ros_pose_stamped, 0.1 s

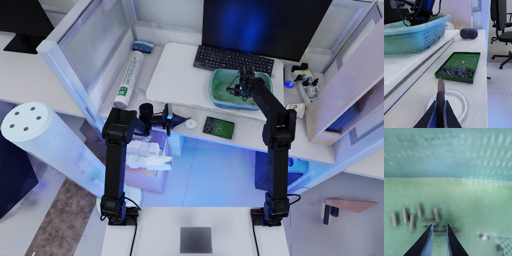R 582 -240 27, 55 -8 -83, -15 -99 0, 16. L 435 57 -8, 14 -99 -9, -99 -13 -7, 11. Camera -134 29 873, 51 -2 -86, 0 -100 2
right_pose: {position: {x: 0.5823, y: -0.2398, z: 0.0268}, orientation: {x: 0.954, y: -0.070, z: 0.289, w: 0.021}}
right_gripper: {position: 0.0160}
left_pose: {position: {x: 0.4350, y: 0.0566, z: -0.0075}, orientation: {x: 0.540, y: -0.505, z: 0.524, w: 0.424}}
left_gripper: {position: 0.0106}

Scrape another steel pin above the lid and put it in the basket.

right_pose: {position: {x: 0.5844, y: -0.2440, z: 0.0281}, orientation: {x: 0.952, y: -0.079, z: 0.294, w: 0.028}}
right_gripper: {position: 0.0000}
left_pose: {position: {x: 0.4350, y: 0.0566, z: -0.0075}, orientation: {x: 0.539, y: -0.505, z: 0.524, w: 0.424}}
left_gripper: {position: 0.0000}
